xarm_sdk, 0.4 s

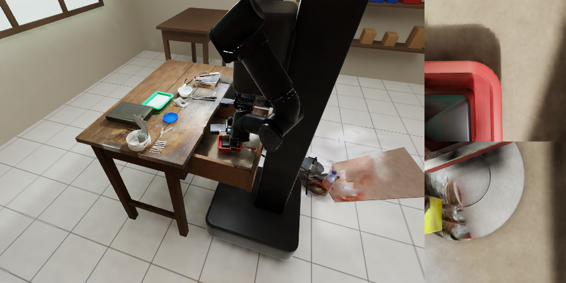R 11 -94 -102, 0 0 -100, -5 -100 0, 36. L 23 54 -135, 10 -12 -99, 26 -95 14, 6. Camera -142 873 687, 24 -70 -68, -95 -32 -1
right.set_servo_cartesian([10.9, -94.2, -101.5, 179.7, -0.1, -2.8])
right.set_gripper_position(283)
left.set_servo_cartesian([22.9, 53.6, -135.1, 171.9, -3.9, 15.9])
left.set_gripper_position(48)

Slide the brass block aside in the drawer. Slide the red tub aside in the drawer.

right.set_servo_cartesian([-29.1, -135.3, -101.2, 179.8, -0.2, -2.8])
right.set_gripper_position(0)
left.set_servo_cartesian([58.5, 135.5, -132.3, 172.0, -3.6, 37.0])
left.set_gripper_position(0)
